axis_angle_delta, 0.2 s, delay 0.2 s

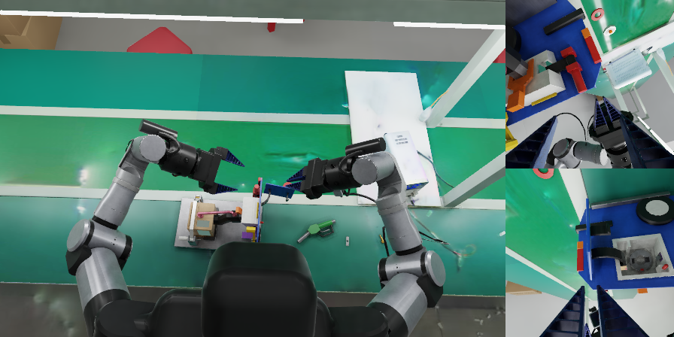R 436 -126 223, 12 63 -77, -98 18 0, 16. L 441 32 250, -1 -81 -59, 91 -25 33, 71. Camera 30 -11 1227, 41 0 -91, 3 -100 1

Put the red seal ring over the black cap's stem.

right position: -0.1 0.1 -0.1; rotation: -0.31 0.84 0.45 0.2; gripper: 1.6
left position: -1.2 1.5 0.7; rotation: 0.24 -0.84 -0.49 18.0; gripper: 7.2
